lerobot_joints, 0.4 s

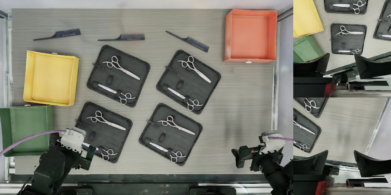R joints -28 70 54 -51 -18 -33, 239 -392 136, 48 8 -87, 15 -99 -1, 92. L joints -20 69 59 -48 0 3, 262 218 160, 48 -18 -86, -37 -93 0, 92. Camera 450 -5 844, -3 -2 -100, 1 -100 2
{"right_j1.pos": -28.1, "right_j2.pos": 69.5, "right_j3.pos": 54.4, "right_j4.pos": -50.6, "right_j5.pos": -17.9, "right_j6.pos": -32.7, "right_grip.pos": 99, "left_j1.pos": -20.2, "left_j2.pos": 69.3, "left_j3.pos": 58.8, "left_j4.pos": -48.2, "left_j5.pos": 0.1, "left_j6.pos": 2.8, "left_grip.pos": 99}

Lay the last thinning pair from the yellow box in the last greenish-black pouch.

{"right_j1.pos": -28.1, "right_j2.pos": 69.5, "right_j3.pos": 54.4, "right_j4.pos": -50.6, "right_j5.pos": -17.9, "right_j6.pos": -32.7, "right_grip.pos": 100, "left_j1.pos": -20.2, "left_j2.pos": 69.6, "left_j3.pos": 57.7, "left_j4.pos": -48.7, "left_j5.pos": -0.5, "left_j6.pos": 0.8, "left_grip.pos": 100}
